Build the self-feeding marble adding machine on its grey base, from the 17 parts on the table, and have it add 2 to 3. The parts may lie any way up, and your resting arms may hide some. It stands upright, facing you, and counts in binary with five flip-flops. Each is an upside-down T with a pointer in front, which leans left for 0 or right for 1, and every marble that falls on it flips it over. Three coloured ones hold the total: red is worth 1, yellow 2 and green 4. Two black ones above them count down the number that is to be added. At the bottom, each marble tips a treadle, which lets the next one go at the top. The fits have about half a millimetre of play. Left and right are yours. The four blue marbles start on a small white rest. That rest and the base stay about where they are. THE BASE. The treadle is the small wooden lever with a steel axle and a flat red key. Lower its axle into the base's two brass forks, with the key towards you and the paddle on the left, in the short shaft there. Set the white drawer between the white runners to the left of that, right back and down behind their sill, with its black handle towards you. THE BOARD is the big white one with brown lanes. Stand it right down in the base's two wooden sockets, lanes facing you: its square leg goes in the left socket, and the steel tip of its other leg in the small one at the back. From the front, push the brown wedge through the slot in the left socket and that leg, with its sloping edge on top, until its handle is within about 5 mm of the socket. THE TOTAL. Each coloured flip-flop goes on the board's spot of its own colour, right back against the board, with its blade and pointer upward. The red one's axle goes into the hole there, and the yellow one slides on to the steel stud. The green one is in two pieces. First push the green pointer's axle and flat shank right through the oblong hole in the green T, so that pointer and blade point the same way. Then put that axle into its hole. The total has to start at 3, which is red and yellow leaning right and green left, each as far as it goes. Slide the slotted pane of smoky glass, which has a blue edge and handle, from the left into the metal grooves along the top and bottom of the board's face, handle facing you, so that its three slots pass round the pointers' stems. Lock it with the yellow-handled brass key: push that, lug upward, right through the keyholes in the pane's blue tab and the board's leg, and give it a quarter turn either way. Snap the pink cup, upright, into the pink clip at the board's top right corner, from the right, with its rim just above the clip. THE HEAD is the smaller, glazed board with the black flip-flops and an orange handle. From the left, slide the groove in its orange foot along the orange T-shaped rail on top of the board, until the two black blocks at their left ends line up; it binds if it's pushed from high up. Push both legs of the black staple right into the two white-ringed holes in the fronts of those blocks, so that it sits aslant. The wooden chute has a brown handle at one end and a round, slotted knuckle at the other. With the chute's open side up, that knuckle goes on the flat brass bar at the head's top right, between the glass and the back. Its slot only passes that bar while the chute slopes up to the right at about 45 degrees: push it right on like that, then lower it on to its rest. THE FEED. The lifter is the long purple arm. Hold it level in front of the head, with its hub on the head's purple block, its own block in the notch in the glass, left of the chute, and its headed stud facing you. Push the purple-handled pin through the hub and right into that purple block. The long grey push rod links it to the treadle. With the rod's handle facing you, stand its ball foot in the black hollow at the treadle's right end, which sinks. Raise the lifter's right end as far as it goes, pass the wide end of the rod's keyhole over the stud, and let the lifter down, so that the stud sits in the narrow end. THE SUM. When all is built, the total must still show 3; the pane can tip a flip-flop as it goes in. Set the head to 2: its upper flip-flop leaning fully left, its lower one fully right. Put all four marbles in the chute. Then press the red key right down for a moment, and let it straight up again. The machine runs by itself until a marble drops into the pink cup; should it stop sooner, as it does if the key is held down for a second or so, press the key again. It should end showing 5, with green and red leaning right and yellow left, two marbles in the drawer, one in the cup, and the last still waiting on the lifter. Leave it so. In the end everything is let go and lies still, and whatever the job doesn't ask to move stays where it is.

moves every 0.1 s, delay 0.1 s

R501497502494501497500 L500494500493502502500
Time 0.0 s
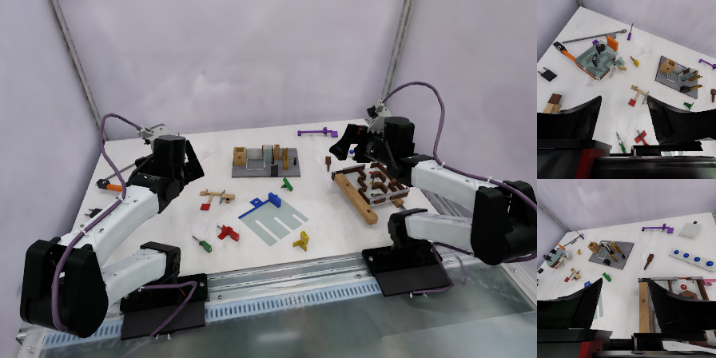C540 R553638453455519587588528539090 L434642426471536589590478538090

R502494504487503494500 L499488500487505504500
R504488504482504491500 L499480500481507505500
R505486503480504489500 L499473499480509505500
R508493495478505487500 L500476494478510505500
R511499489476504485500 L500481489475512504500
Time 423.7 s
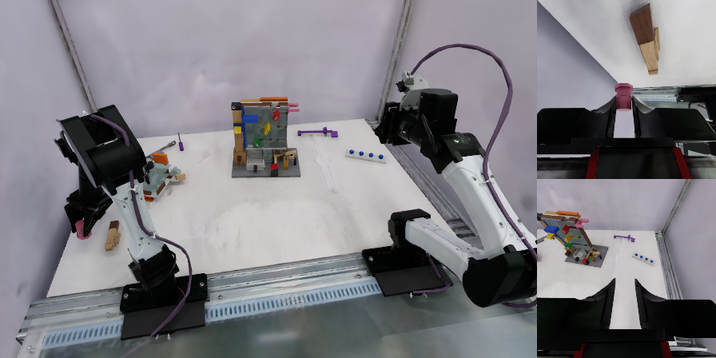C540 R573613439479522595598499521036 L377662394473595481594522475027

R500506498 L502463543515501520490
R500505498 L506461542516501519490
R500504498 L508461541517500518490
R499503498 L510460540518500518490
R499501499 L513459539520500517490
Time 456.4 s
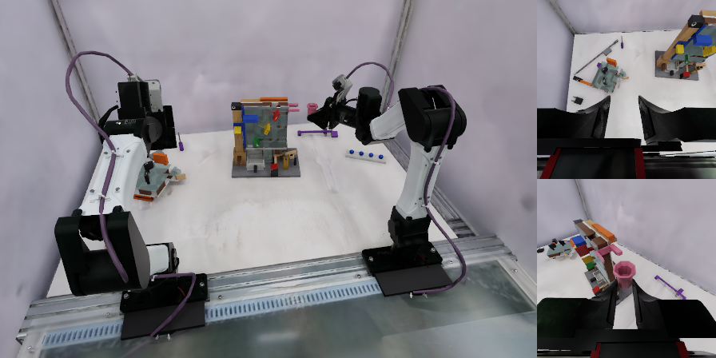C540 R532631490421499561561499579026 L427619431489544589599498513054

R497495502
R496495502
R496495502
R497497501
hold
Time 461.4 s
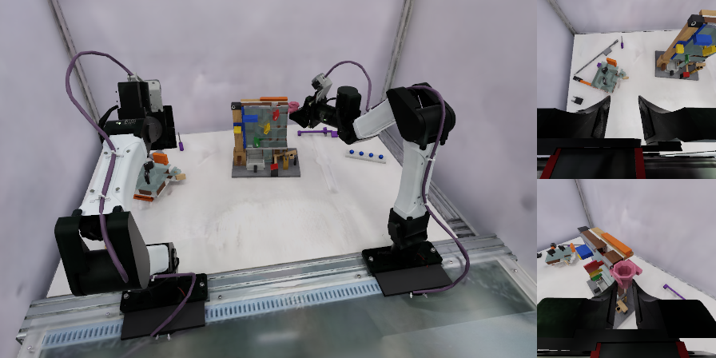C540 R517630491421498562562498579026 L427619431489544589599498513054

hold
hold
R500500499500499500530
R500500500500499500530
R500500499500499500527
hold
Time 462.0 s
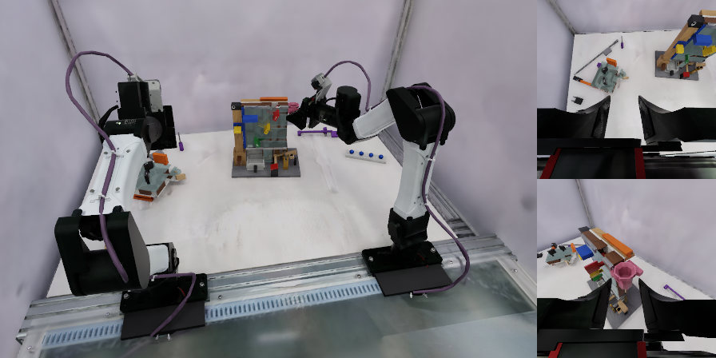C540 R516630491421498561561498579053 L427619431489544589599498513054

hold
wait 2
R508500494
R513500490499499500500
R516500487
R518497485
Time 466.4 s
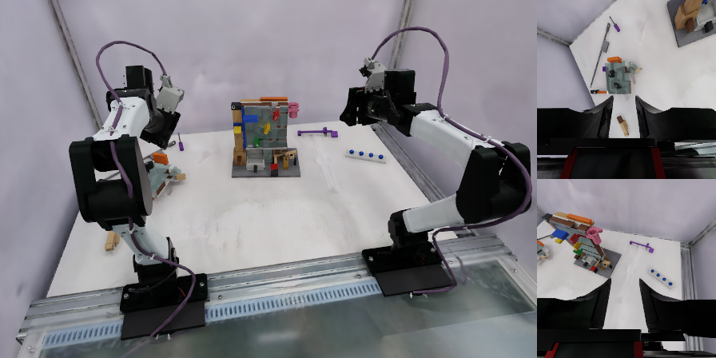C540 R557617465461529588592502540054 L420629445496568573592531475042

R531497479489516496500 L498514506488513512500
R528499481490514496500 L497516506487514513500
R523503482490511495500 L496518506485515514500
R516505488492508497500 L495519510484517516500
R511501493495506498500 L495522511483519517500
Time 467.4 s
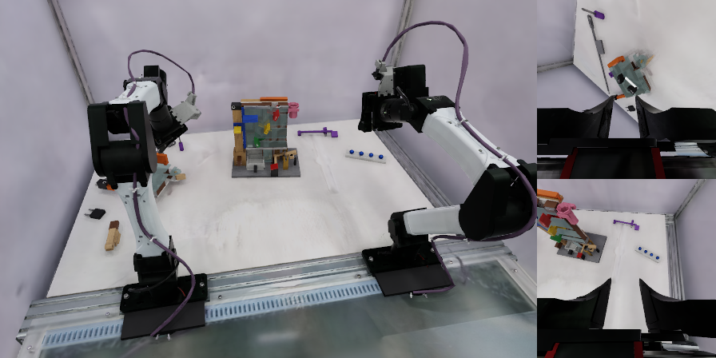C540 R568619455479544587597499524054 L415640458491585551562545436042

R501495503 L493521506480519517500
R500499503 L492521505480519518500
R500501502 L493520505480519518500
L493520505480519518500
L492520505479519518500
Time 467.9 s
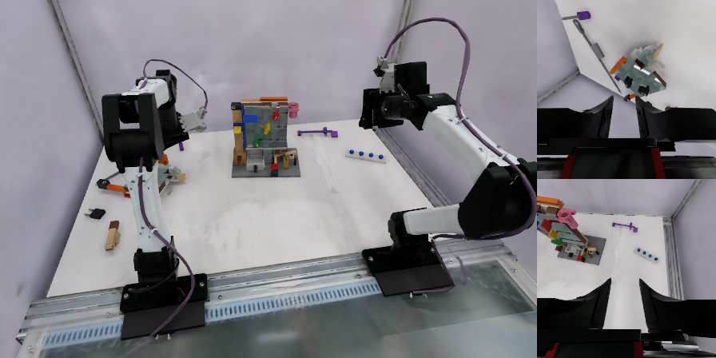C540 R568617456480544588597499522054 L411647466482591537536541416042

L492520505479519518500
L492520505479519518500
L492520503479519518500
L492519503479519517500
L492517503479518517500
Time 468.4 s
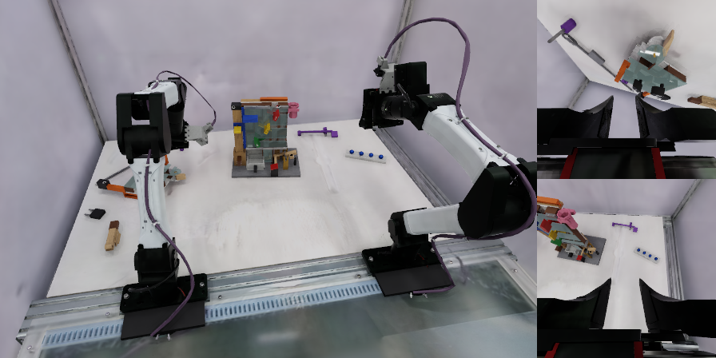C540 R569617456480544588597500522054 L408654473471592526510530405042

L492516502480517516500
L494514500481515515500
L495513497482514513500
L497509495485510510500
L497507494487509508500
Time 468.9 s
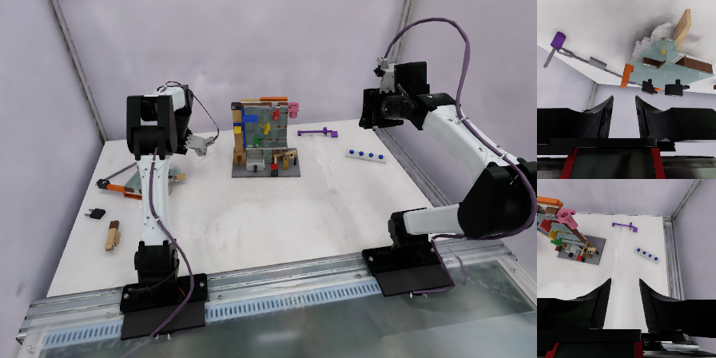C540 R569617456480544588597500522054 L406659478460590519492517402042

L497506494488508508500
L498506493489506506500
L498507494489506506500
L498508494489506506500
L498508494488507506500
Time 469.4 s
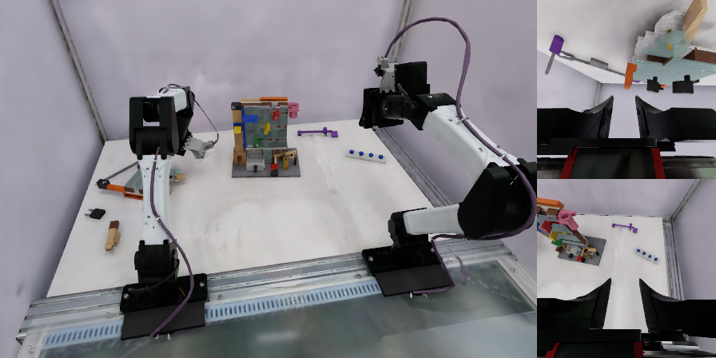C540 R569617456480543588597500522054 L405659480457588519486514402042

L498508494488507507500
L499506493489505505500
L500506491490504504500
L501505490491503503500
L502505489492503503500
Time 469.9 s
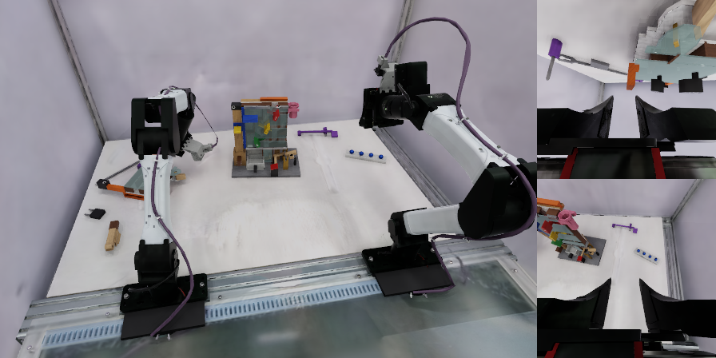C540 R569617456480543588597500522054 L403660481454587518481510402042

L502505488492502502500
L502505488492502502500
L502505488492502502500
L501505490494501501500
L500505493495501501500
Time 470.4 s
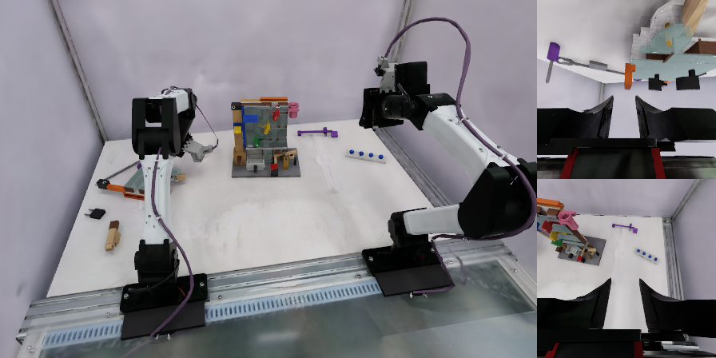C540 R569617456480543588597500522054 L404660480453587515480506402042

L499505495
L499504497
L500504498
L500503499
L500502500
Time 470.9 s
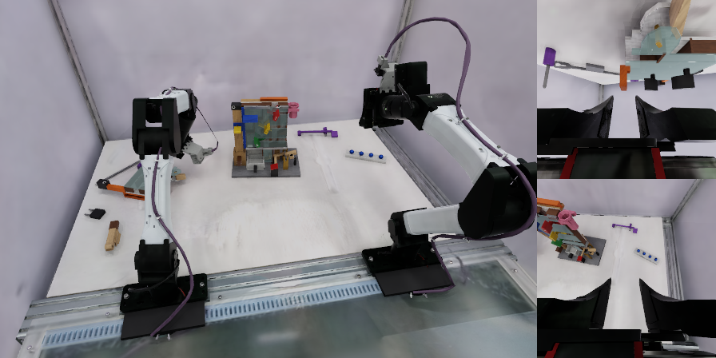C540 R569617456480543588597500522054 L404660478452587512479502402042

hold
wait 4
L496507501
L494513502
L492516502
L492515504
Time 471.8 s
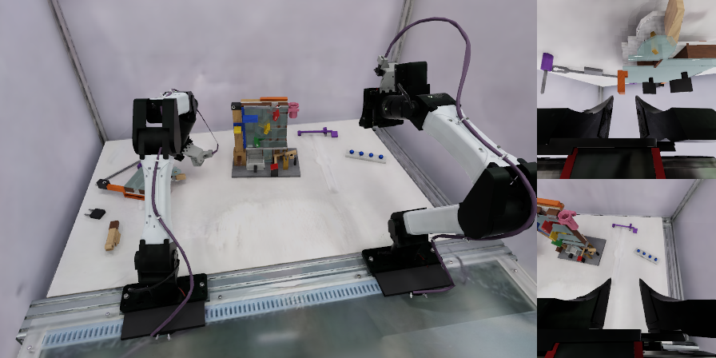C540 R569617456480543588597500522054 L404663478452587511478500402042

L493512505
L492510505
L492508504
L492508504
L492508504
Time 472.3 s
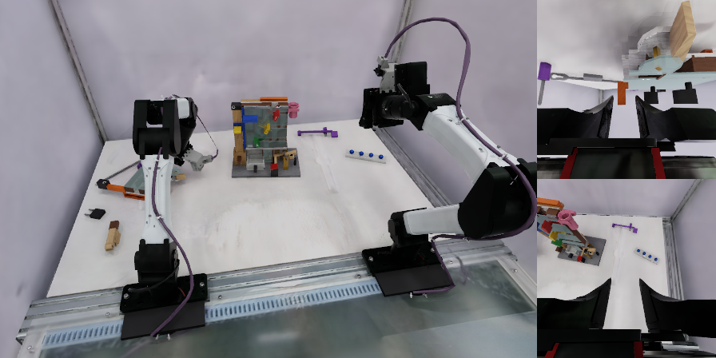C540 R569617456480543588597500522054 L403668478452587511478500403042

L493507504
L493507503
L494507502
L495505502
L495503502
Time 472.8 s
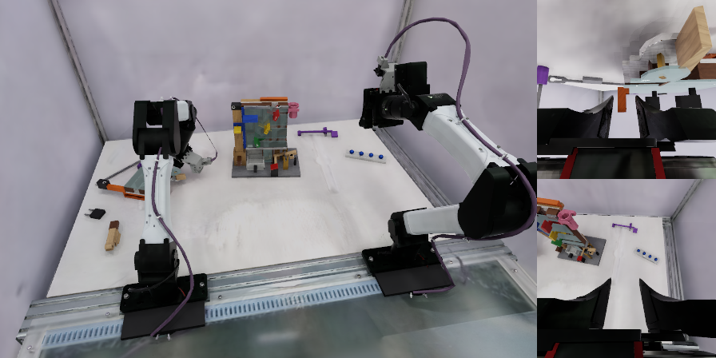C540 R569617456480543588597500522054 L402670478452587511478500403042

L495502503
L495501502
L495501502
L496501501
L498501501
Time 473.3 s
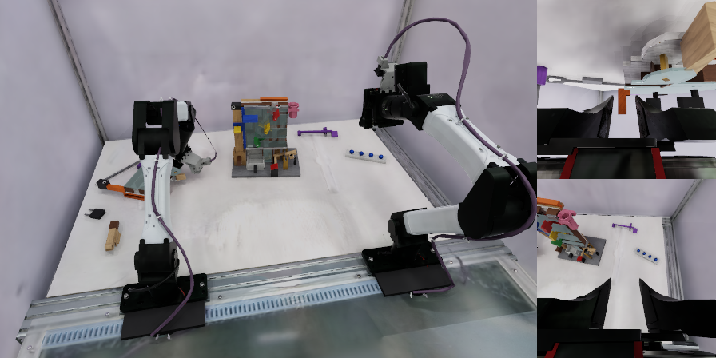C540 R569617456480543588597500522054 L401670479452587512478501402042

hold
hold
hold
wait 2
L501501500499500500460
L501500500499499500460
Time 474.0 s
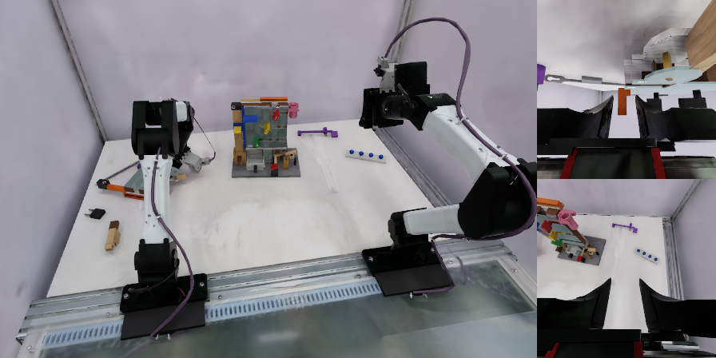C540 R569617456480543588597500522054 L401671479452587512478502402028

L500500500499499500472
L500499500500499500489
L500499500500499500489
L500499500500499500489
L500484501502499500490
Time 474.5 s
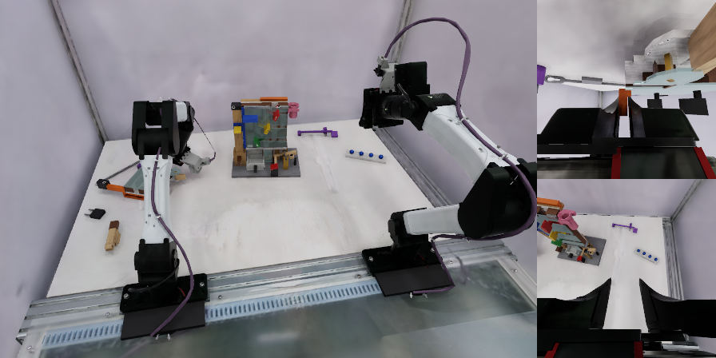C540 R569617456480543588597500522054 L401671479452587512478501402012

L500469501504500500490
L500464501504500500490
L499461501504500501490
L497461501504500502490
L496464500503500503490
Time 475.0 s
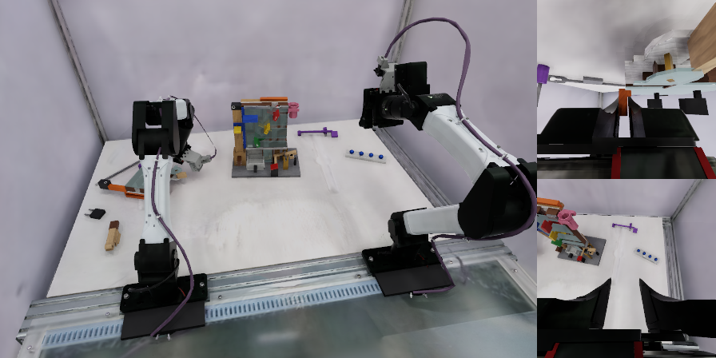C540 R569617456480543588597500522054 L402669479455589511479501402012

L496469499502500504490
L495472499501500504490
L495473500502500504490
L495475500502500504490
L495478500502500504490
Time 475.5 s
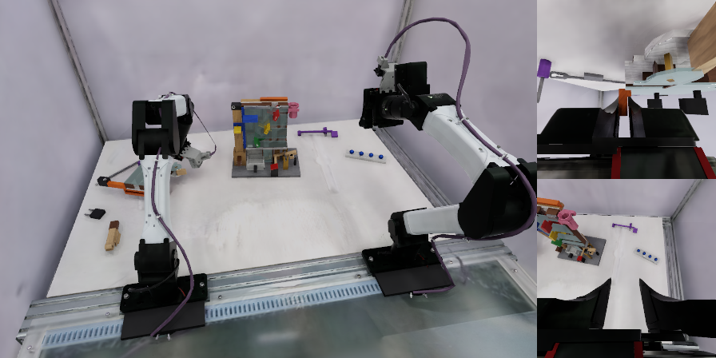C540 R569617456480543588597500522054 L402667479456589510478500402012

L495479500502500504490
L495479500503500504490
L495480501503500504490
L495482500503500504490
L495482500503500504490
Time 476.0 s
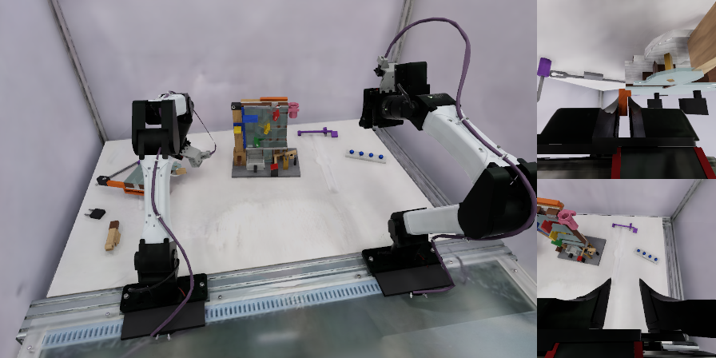C540 R569617456480543588597500522054 L402666479455589510479500402012

L496483501503500504490
L497484501503500503490
L498487501502500502490
L499491501
L500497501
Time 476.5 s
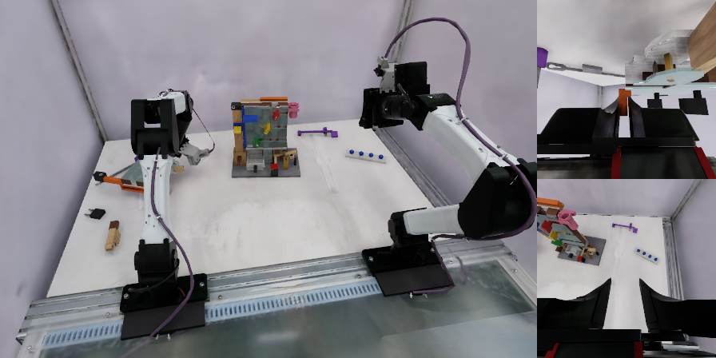C540 R569617456480543588597500522054 L401661479452587512479501402012

L501502500
L501504500
L501504500
L501503500
L501504500
L500503500
L500504500
L500503500
L501503500
L501503500
L501503500
L500503500
L499489486
L498475472498501500490
L501457457498502501490
L503440451501502502490
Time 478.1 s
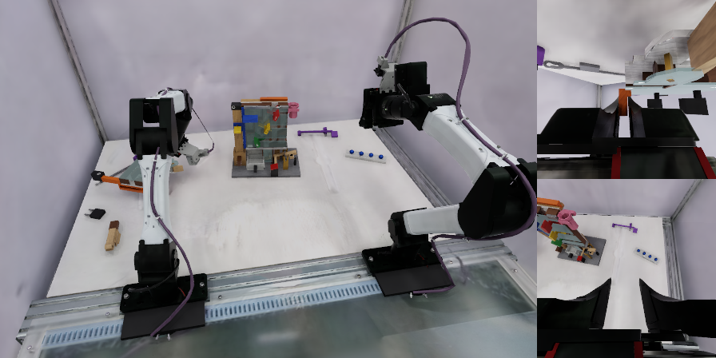C540 R569617456480543588597500522054 L401658474452587510478499402012

L509430454507502504490
L514432457511501505490
L514450474511501506490
L517466491512501506490
L515479506512500506490
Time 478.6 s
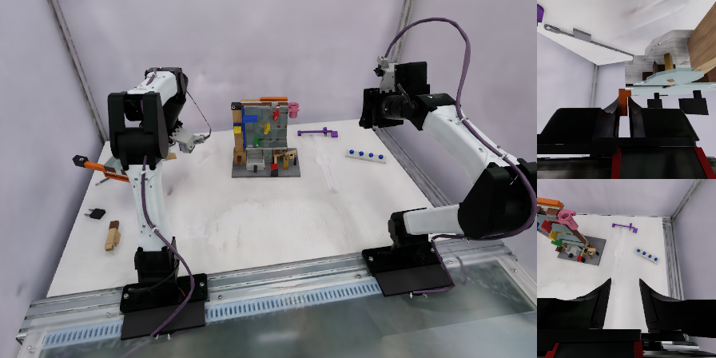C540 R569617456480543588597500522054 L405631460449583524475512404012

L513484512514500506490
L513479516516499506490
L514471517519499505490
L515464519521499505490
L515459520523499504490
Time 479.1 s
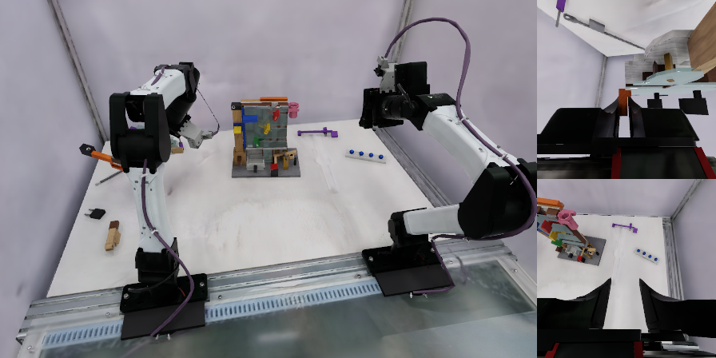C540 R569617456480543588597500522054 L410627464446577533471519406012

L521450524528499505490
L528443527532499505490
L535437526536499504490
L538435525538499502490
L537433520539498500490
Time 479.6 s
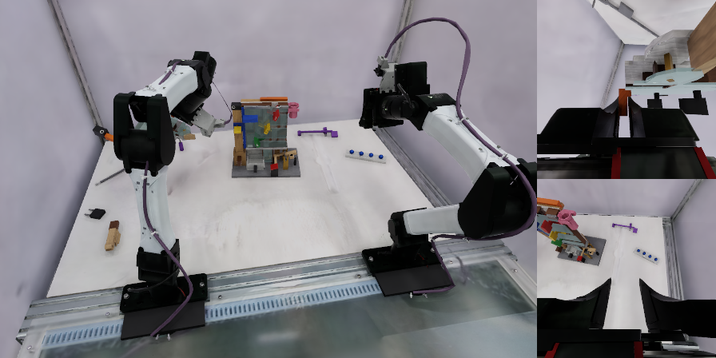C540 R569617456480543588597500522054 L421615471443565551466538414012

L535431516539497498490
L535429511540496496490
L536428507540496494490
L537429501541496491490
L536429497541496489490
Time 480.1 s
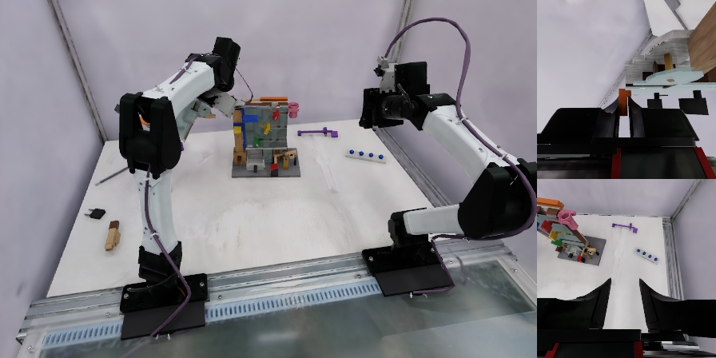C540 R569617456480543588597500522054 L437598475445545570463562431012

L535430491540496487490
L533430487540495485490
L531432483540495482490
L530434479539496480490
L528440477538496478490
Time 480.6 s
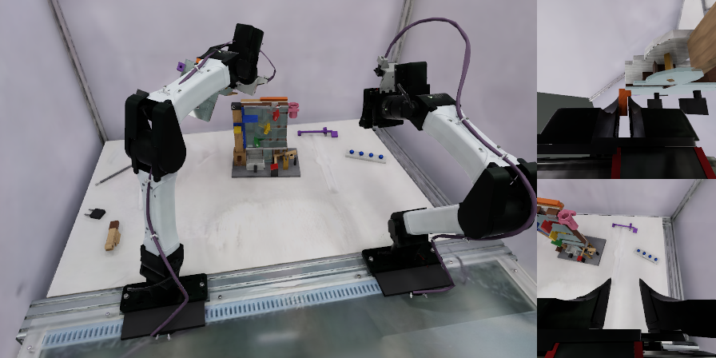C540 R569617456480543588597500522054 L452582473447524581468583455012

L527444476537496476490
L530458483534497475490
L533470491532497474490
L527488506527499477490
L522504519521500481490
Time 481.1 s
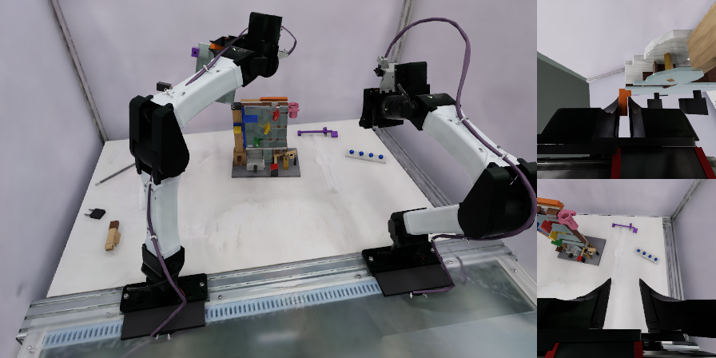C540 R569617456480543588597500522054 L465567465447506585486598484012

L518516528516501485490
L518521529512503488490
L516521528510504489490
L513518525510504489490
L512514522509504490490
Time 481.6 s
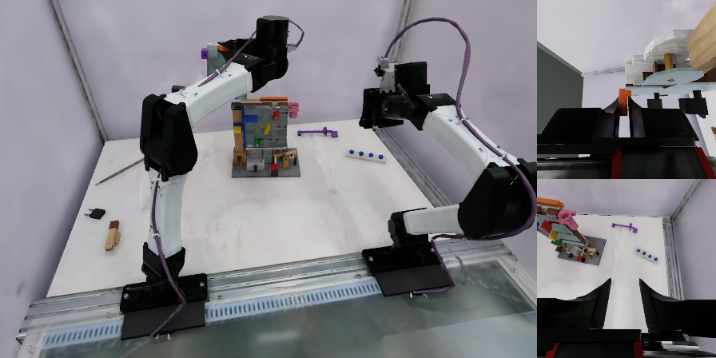C540 R569617456480543588597500522054 L468571469446503584492599491012

L511512521509505491490
L511512521509505491490
L510512522509505491490
L510513524509505492490
L510514524508505493490
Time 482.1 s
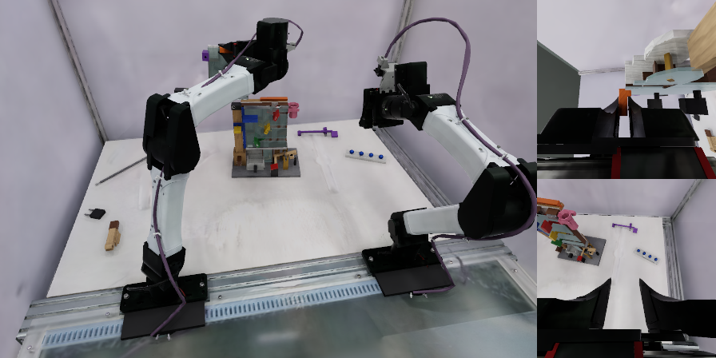C540 R569617456480543588597500522054 L467573472444502583495600495012

L511512521507506493490
L511511518507506494490
L512509516506506494490
L512508516506506494490
L511507515506506494490
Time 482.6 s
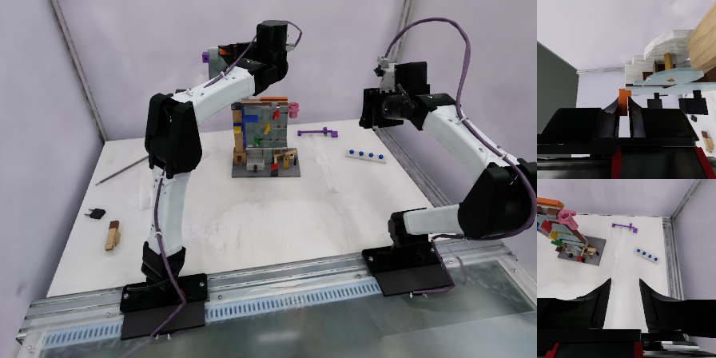C540 R569617456480543588597500522054 L467574473443501582496600496012

L511507515506506494490
L511506514506506494490
L508503511506505494490
L505500506505503495490
L501497502504501496490
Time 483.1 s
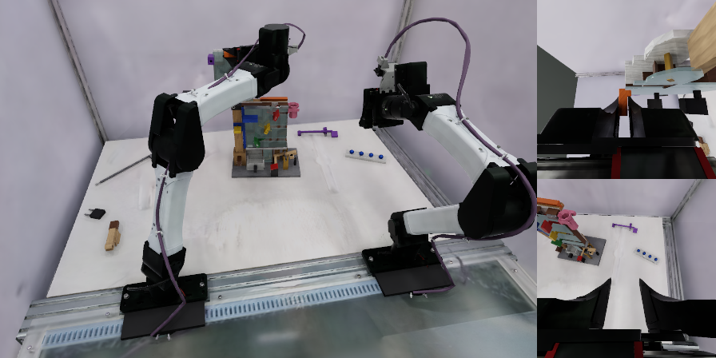C540 R569617456480543588597500522054 L470577477447501585499600498012

L499496499503500498490
L498497498
L498498498
L499498498
L498497498
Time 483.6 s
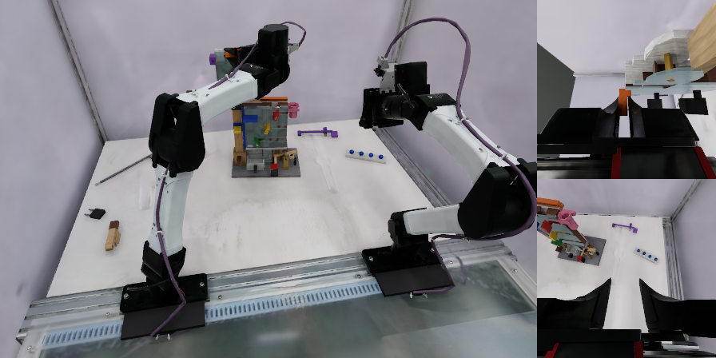C540 R569617456480543588597500522054 L470577478448500586502600501012

L498497498
L498497498
L498497498
L499497498
L499497498
L499497498
L498497498
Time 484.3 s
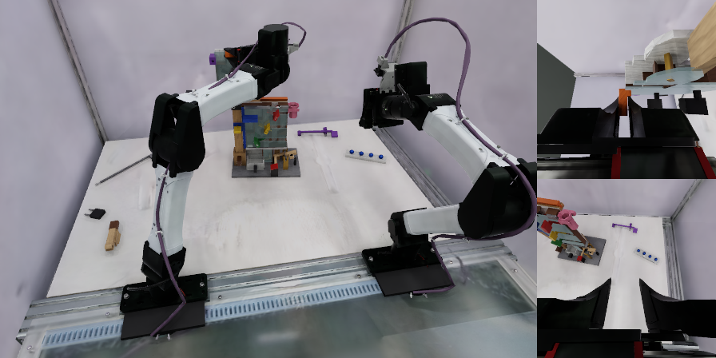C540 R569617456480543588597500522054 L470577478448500586501600501012

L499498498
L499498498
L499498498
L499506505
L500512511
L500517515
L501520517
L505522517
L508524518498503501490
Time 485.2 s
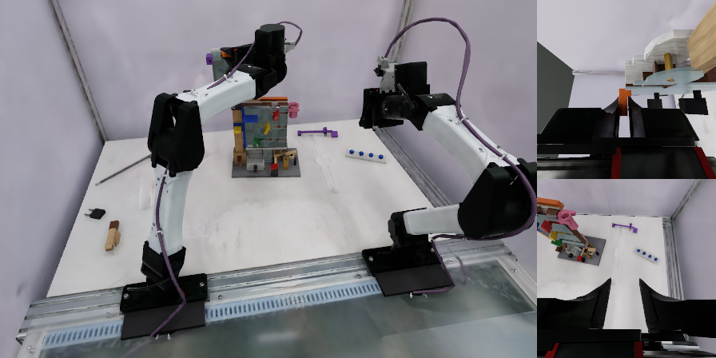C540 R569617456480543588597500522054 L468577479446499584503600503012

L510525519498503501490
L509525519498503501490
L508524519498502501490
L508522517498502501490
L506520516
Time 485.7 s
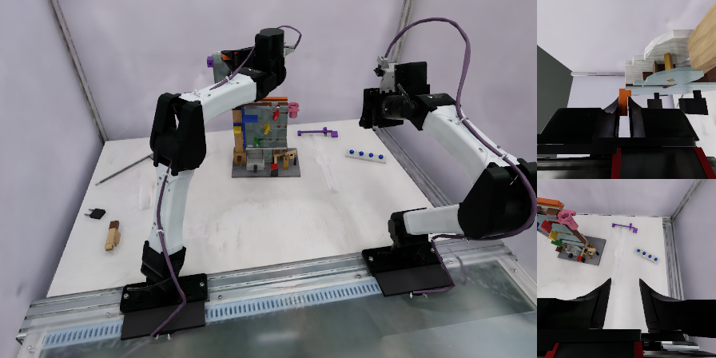C540 R569617456480543588597500522054 L468581482446499584502600502012

L505517516500502500490
L505515514
L506514513
L507515511
L508516511498502501490
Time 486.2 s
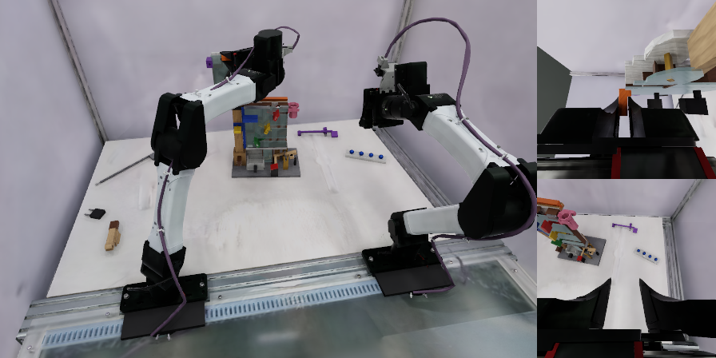C540 R569617456480543588597500522054 L467581483446499584503600503012

L508516511498502501490
L508516511498502501490
L508515510498502501490
L505509507
L502502502
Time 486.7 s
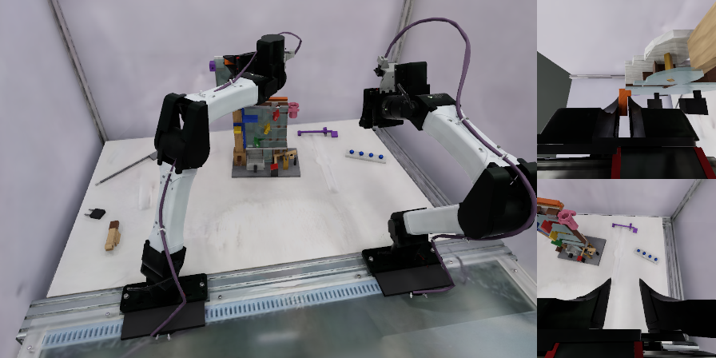C540 R569617456480543588597500522054 L469585486447500585501600501012

L499496498
L498496498
L499496498
L499496498
L499496498
L498496498
L499496498
L499496498
L499496498
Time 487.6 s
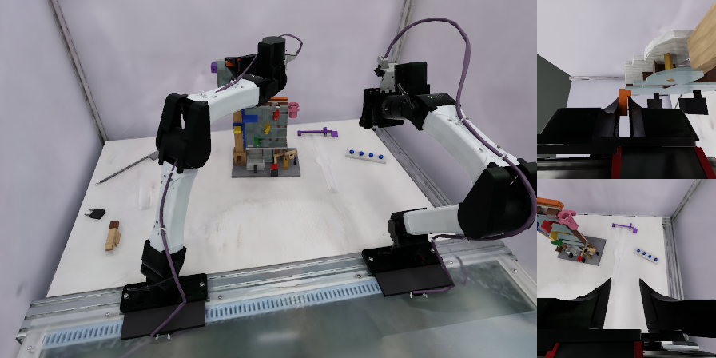C540 R569617456480543588597500522054 L469586486448500585501600501012

L499496498
L499496498
L499496498
L499496498
L499496498
L499496498
L499496498
R492506511502498496500 L499496498
R483513522503495492500 L499496499
R480516527504494490500 L499496499
R475512533508493488500 L499497499
R475507536511494487500 L499497499
R474499535514494488500 L499497499
R471493537517494488500 L499497499
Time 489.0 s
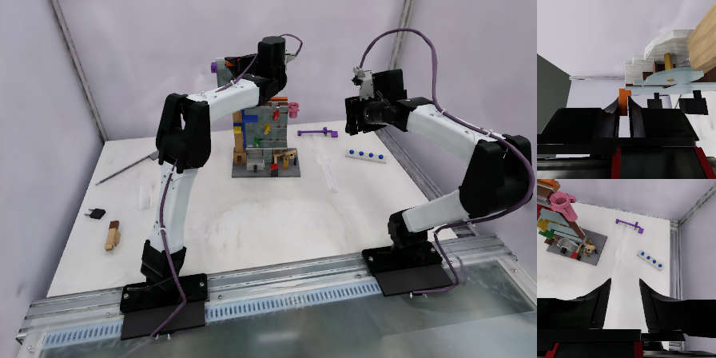C540 R558626466476545586594487532054 L469586486448500585501600501012

R469494537518495488500 L499497499
R470494533517495489500 L499497499
R468495530518496489500 L499497499
R466494528519496489500 L499497499
R469493524518497490500 L500498499
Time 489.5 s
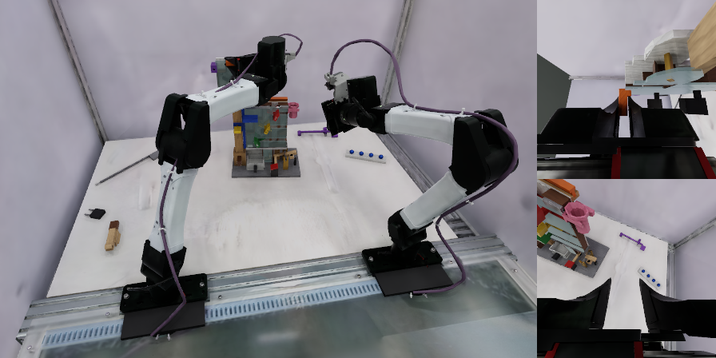C540 R547629475474537589588471537054 L469586486448500585502600501012

R466496521517497490500
R465496518518498491500
R465496515517498492500
R463500510517498492500
R463500507517499492500
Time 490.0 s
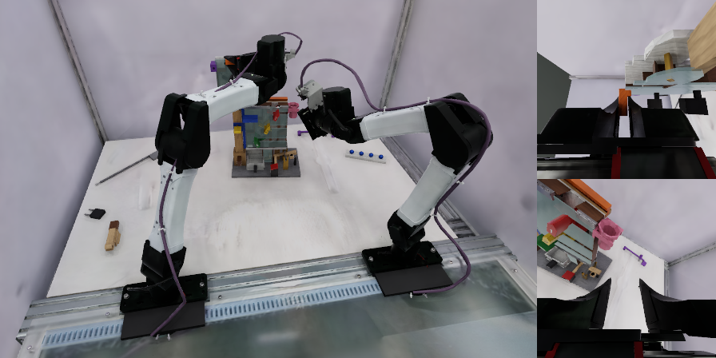C540 R532634481471527592580454538054 L469585486448500585502600501012

R469497504516500494500
R468499500516500494500
R469499498516500495500
R464499494518501495500
R460500490518501495500
